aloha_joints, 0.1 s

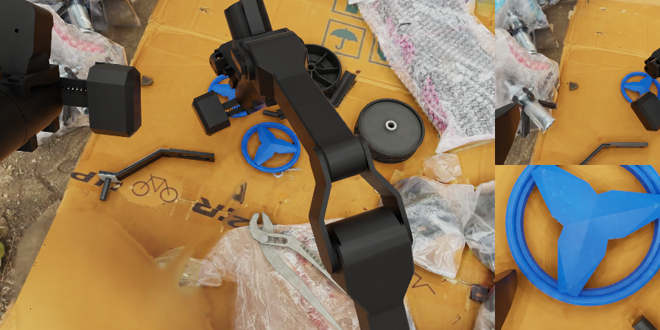R joints 26 146 126 -50 -3 -9, 511 49 14, 29 21 -93, 58 -81 0, 86. L joints 0 69 75 -44 0 0, 349 211 300, 79 1 -61, 0 -100 -1, 86. Camera 80 -8 700, 42 5 -91, 13 -99 0
[0.005, 1.198, 1.305, -0.771, -0.002, 0.005, 1.00, 0.453, 2.550, 2.204, -0.870, -0.061, -0.163, 1.00]

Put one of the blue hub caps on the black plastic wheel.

[0.005, 1.198, 1.305, -0.771, -0.002, 0.005, 1.00, 0.454, 2.572, 2.246, -0.892, -0.062, -0.164, 1.00]
